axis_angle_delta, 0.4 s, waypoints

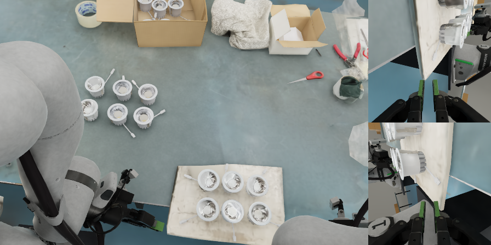R 101 -358 38, -4 89 -45, 1 -45 -90, 13. L 107 22 34, -16 -86 -48, -7 -47 88, 13. Camera 4 -1 888, 46 -3 -89, 9 -99 7

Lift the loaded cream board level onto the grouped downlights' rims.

right position: 0.5 -0.8 -0.2; rotation: -0.73 -0.67 0.16 0.7; gripper: 1.3
left position: 1.5 -0.7 0.3; rotation: -0.90 -0.36 0.26 1.9; gripper: 1.3
